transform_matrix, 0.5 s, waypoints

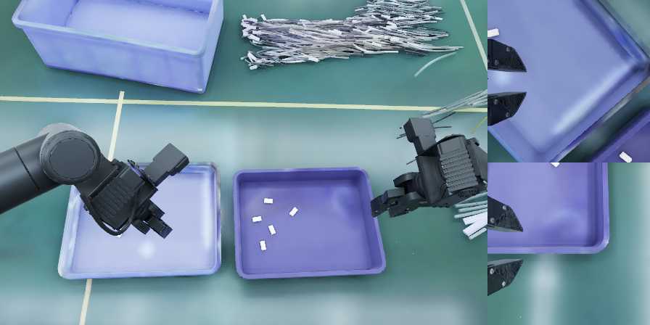R 394 -364 99, 0 13 -99, 1 -99 -13, 36. L 374 135 83, 3 -12 -99, -67 -74 7, 28. Camera 160 -8 872, 42 -5 -91, -3 -100 4
right matrix: 1.000 0.010 0.004 0.394 0.010 -0.992 0.130 -0.364 0.005 -0.130 -0.992 0.099; gripper: 0.036
left matrix: 0.740 -0.672 0.030 0.374 -0.665 -0.737 -0.123 0.135 0.105 0.071 -0.992 0.083; gripper: 0.028

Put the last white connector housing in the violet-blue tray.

right matrix: 1.000 0.011 0.004 0.394 0.010 -0.991 0.130 -0.364 0.006 -0.130 -0.991 0.099
left matrix: 0.843 -0.537 0.010 0.370 -0.537 -0.843 -0.031 0.237 0.025 0.021 -0.999 0.075; gripper: 0.027
